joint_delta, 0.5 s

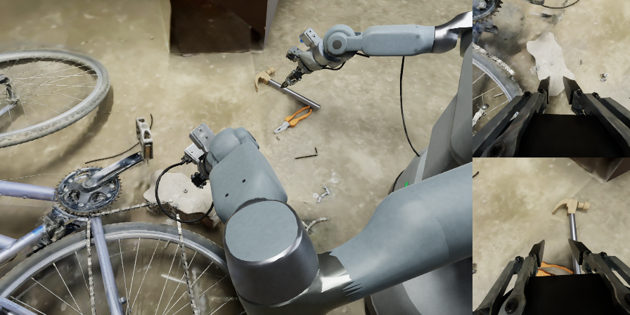R joints -61 52 15 84 62 -41 26, 498 -399 117, 50 -9 -86, -22 -98 -2, 50. L joints -14 -47 84 -91 -112 22 -32, 553 152 214, 42 -14 -89, -31 -95 0, 25. Camera 247 559 1052, 24 -51 -83, -90 -43 0

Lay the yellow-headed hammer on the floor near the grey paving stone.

R616463393359584514494499 L490496516500493491503501
